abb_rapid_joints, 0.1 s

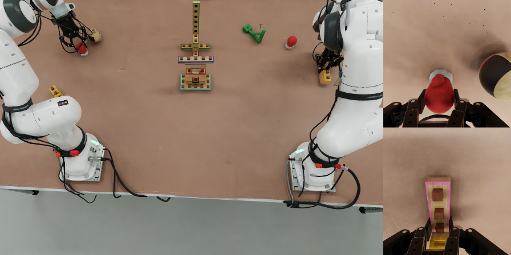R joints 24 37 -38 -118 22 123 -27, 465 -647 16, -37 0 -93, -1 -100 0, 32. L joints 25 42 -13 -92 -1 104 -19, 537 631 41, -44 -29 -85, 56 -83 0, 50. Camera -307 -3 1138, 36 2 -93, 5 -100 -1
T_ROB_R: MoveAbsJ [24.3,37.1,-37.8,-117.7,21.9,122.7,-27.2], vmax, fine, tool0;
T_ROB_R: g_MoveTo 31.7;
T_ROB_L: MoveAbsJ [25.1,42.5,-12.7,-91.6,-1.1,103.8,-19.4], vmax, fine, tool0;
T_ROB_L: g_MoveTo 49.8;

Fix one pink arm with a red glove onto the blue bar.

T_ROB_R: MoveAbsJ [24.9,36.2,-38.6,-117.9,21.2,122.1,-26.7], vmax, fine, tool0;
T_ROB_R: g_MoveTo 0.0;
T_ROB_L: MoveAbsJ [25.1,41.8,-12.7,-91.7,-1.0,103.1,-19.4], vmax, fine, tool0;
T_ROB_L: g_MoveTo 9.0;
